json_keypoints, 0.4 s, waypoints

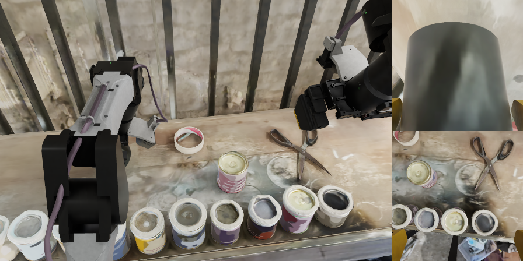R 271 -253 304, 47 1 -88, 0 -100 -2, 94. L 491 155 112, 24 35 -91, -97 11 -21, 93. Camera -73 84 679, 69 -18 -70, -26 -97 0
{"right": {"points": [214.8, -254.9, 410.5, 270.9, -196.3, 305.3, 270.5, -310.2, 303.4]}, "left": {"points": [463.0, 112.6, 221.2, 436.3, 160.9, 100.5, 546.2, 148.7, 124.4]}}

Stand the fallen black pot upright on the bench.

{"right": {"points": [214.8, -254.8, 410.6, 270.9, -196.3, 305.4, 270.5, -310.2, 303.4]}, "left": {"points": [446.7, 52.2, 195.8, 446.3, 134.6, 101.3, 514.7, 111.6, 108.8]}}
